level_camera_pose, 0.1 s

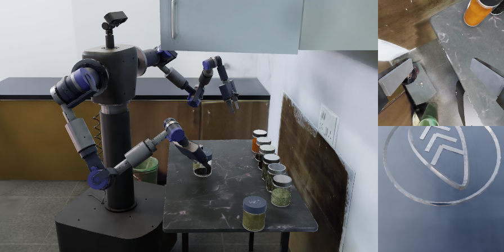R 61 786 1621, 46 80 39, 64 0 -77, 88. L 279 688 2189, 34 92 -17, -43 0 -90, 89. Camera 873, 0 34 94, 100 0 0
R515696655546580539564500423088 L570672797534592483457500410089

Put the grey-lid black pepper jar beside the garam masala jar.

R515703655546579539564501423083 L570672797535592483457500410090
